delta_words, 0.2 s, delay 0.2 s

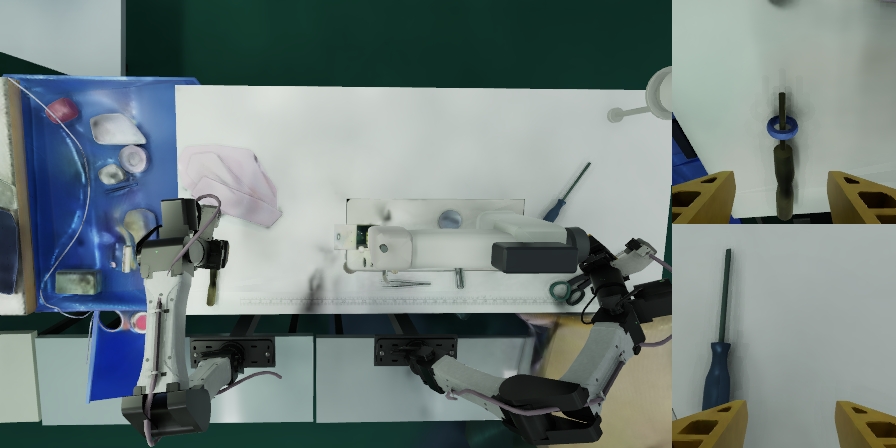R 619 924 -169, 21 78 59, 79 21 -57, 44. L -259 930 -177, -1 99 -16, 99 -1 -13, 45. Camera 1010, 3 99 -13, 100 -3 0

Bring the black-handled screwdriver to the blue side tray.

R left 5 down 13 away 21 tipaway 4 ccw 5 L down 16 near 4 tipaway 0 close 1
